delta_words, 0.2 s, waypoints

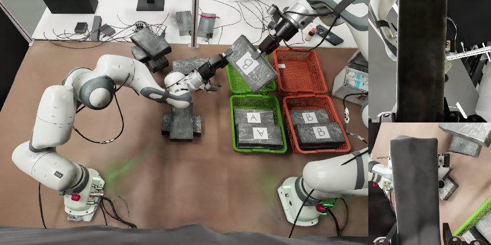R 293 658 622, -63 71 -32, 53 69 48, 57. L 202 684 677, 73 -67 17, 53 70 48, 49. Camera 1095, -1 90 44, 100 1 0

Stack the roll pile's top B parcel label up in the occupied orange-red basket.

R right 0 tipaway 0 close 41 L right 0 close 40
